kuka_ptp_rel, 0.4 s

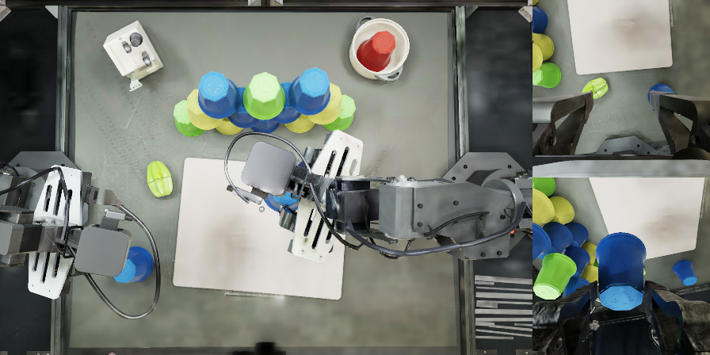R joints 2 0 -10 -10 79 24, 15 -39 300, 13 38 -92, -94 33 1, 50. L joints -13 -31 19 4 84 0, -36 216 288, -4 -33 -94, -99 17 -2, 54. Camera 2 1 850, 5 -1 -100, 0 -100 1

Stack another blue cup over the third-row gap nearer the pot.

R: PTP_REL {A1 -2.62, A2 -0.42, A3 -1.51, A4 0.97, A5 1.54, A6 -2.84}
R: GRIP(35.9)
L: PTP_REL {A1 -4.00, A2 -2.00, A3 5.39, A4 1.24, A5 -3.75, A6 -4.66}
L: GRIP(54.4)
